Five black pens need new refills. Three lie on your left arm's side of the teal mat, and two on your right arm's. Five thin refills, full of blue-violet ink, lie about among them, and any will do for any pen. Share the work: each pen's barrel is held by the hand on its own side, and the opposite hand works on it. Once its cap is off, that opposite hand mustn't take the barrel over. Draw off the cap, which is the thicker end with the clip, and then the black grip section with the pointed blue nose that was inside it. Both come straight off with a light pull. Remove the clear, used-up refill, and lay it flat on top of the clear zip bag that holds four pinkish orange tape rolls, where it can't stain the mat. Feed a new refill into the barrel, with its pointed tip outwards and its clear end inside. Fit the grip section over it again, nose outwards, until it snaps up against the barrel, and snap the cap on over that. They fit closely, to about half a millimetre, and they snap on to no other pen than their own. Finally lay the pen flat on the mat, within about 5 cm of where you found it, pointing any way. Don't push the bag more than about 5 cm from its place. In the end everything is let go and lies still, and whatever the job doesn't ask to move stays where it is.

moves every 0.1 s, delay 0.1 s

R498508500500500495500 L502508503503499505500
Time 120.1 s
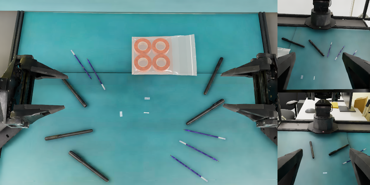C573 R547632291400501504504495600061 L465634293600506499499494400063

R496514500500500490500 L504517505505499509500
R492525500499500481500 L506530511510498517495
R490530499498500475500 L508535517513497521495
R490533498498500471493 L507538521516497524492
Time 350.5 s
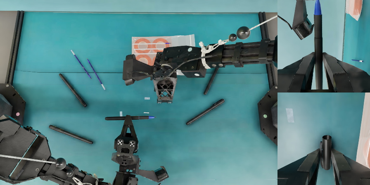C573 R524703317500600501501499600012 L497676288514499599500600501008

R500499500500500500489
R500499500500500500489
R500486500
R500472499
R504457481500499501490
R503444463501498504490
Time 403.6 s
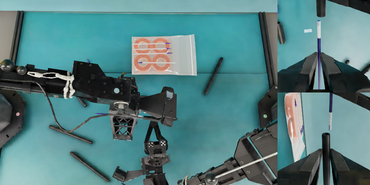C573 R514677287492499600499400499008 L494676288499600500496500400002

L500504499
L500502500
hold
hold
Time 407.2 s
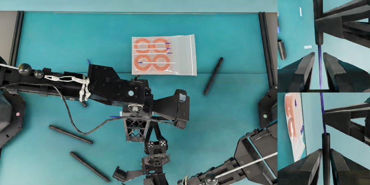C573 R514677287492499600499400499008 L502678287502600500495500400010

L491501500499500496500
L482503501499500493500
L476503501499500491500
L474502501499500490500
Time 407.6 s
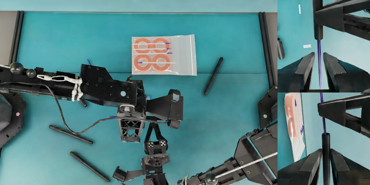C573 R514677287492499600499400499008 L499679287506600499495500400010

L477502501500500492500
L482502502500500494500
L489502501
L494501501
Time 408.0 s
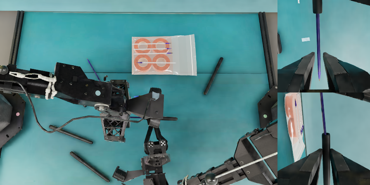C573 R514677287492499600499400499008 L493680288515599499495499400010

L496501501500500500490
L497501501500500500490
L497500501
L497500501
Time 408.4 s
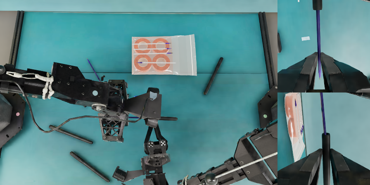C573 R514677287492499600499400499008 L492680288516599499495499400002

hold
hold
L506500501500500501499
L513499500500500502499
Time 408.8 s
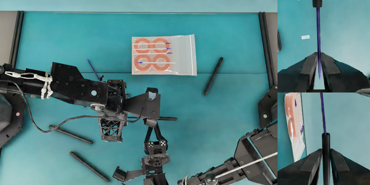C573 R514677287492499600499400499008 L492680288516599499495499400002

L521498499500500503499
L523498499
L518500499
L515500500500500502499
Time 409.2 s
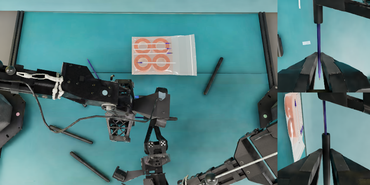C573 R514677287492499600499400499008 L496679287513599499495499400002

L515501500
L514501499
L514500499500500501499
L510501499
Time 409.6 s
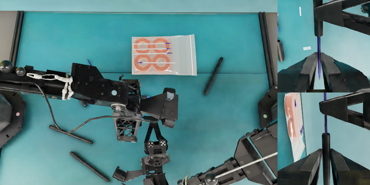C573 R514677287492499600499400499008 L500678287512599499495500400002

L510501499500500502499
L511501499
L511501499
L508501499
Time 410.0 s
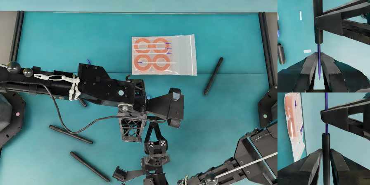C573 R514677287492499600499400499008 L503678287510599499495500400002

L506502499
L504501499
L504502500
L504502500500500501514
L504502499500500501511
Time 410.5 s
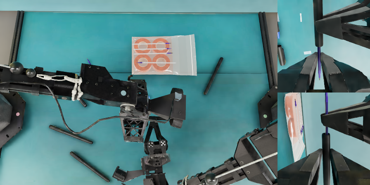C573 R514677287492499600499400499008 L503678287510599499495500400003

L503501500500500500508
L502500500
hold
hold
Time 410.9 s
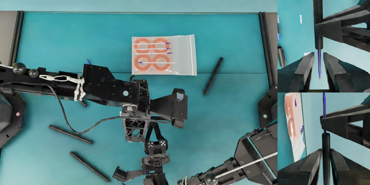C573 R514677287492499600499400499008 L504678287510600499495500400011

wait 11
L500490501500500500507
L500479501500500500507
L500478517500500500507
L501481533
L503500549
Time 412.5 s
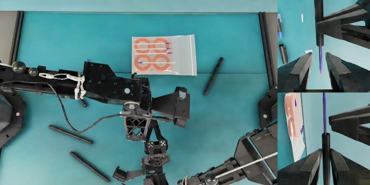C573 R514677287492499600499400499008 L505675289508600499494499400018

L504518557500496498500
L504539549500495498500
L500558536500496499500
L498556519
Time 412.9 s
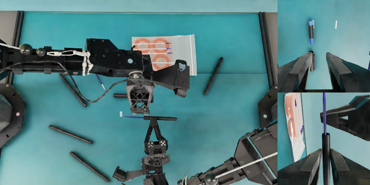C573 R514677287492499600499400499008 L507682306512599500497500400018

L496547508
L495533502
L495525502
L495514501
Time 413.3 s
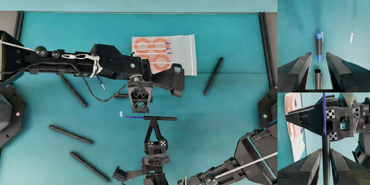C573 R514677287492499600499400499008 L508696309513599500498500400018

L494508502
L494505501
L494504501
L495503501
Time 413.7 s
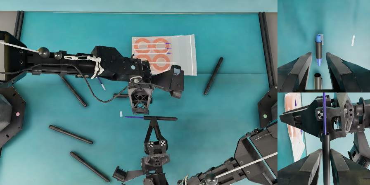C573 R514677287492499600499400499008 L508698309513599500498500400018

L496502501
L497502502
hold
hold
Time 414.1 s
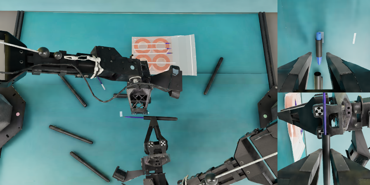C573 R514677287492499600499400499008 L507699309512599499498500400018

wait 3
L500503499
L501506499
L501509500
L501509499
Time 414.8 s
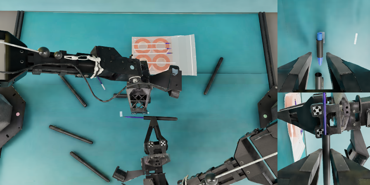C573 R514677287492499600499400499008 L507700309512599499498500400018

L500510499
L499510499
L500507499
L500504500
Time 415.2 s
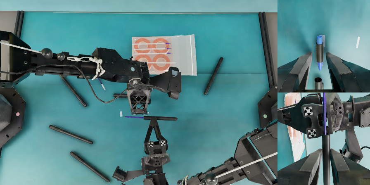C573 R514677287492499600499400499008 L507702309512599499499500400018

hold
hold
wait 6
L501500500500500500481
L500501499500500501481
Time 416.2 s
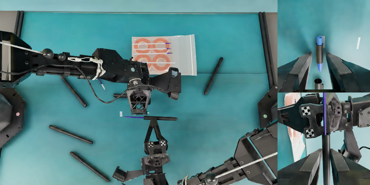C573 R514677287492499600499400499008 L507703309512599499498499400014

L501500500500500500491
L500501500500500501494
L500500500500500500494
L500501500500500500494
L500489500
L500478500
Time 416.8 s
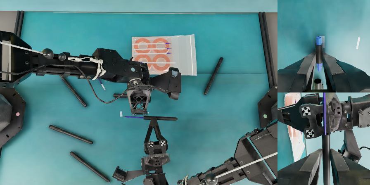C573 R514677287492499600499400499008 L507703309512599499499499400007

L487464493
L477450487500501497494
L461448478500502496494
L450457470500503496494
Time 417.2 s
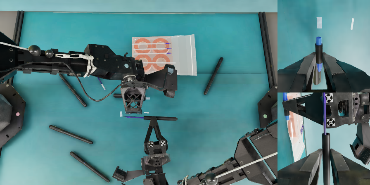C573 R514677287492499600499400499008 L500694308510599499498499400007

L450464464500503497494
L455467460500503497494
L473474461500502498494
L489480464
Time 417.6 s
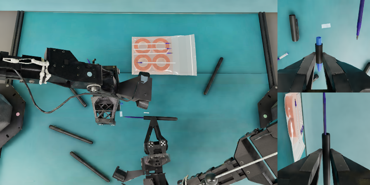C573 R514677287492499600499400499008 L485682297513599499496499400006

L501489475
L508492485
L509492493
L506495497
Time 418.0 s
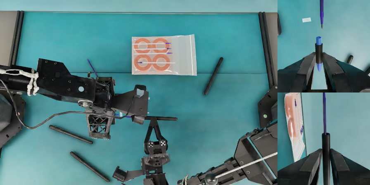C573 R514677287492499600499400499008 L484679289513599498495499400006

L504497497
L503497497
L503498497
L503498497
L502498497
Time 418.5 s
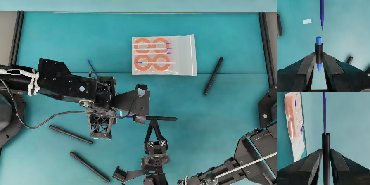C573 R514677287492499600499400499008 L485678289513599499496499400006

L502498498
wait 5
L502500499
L504500499
L506500498
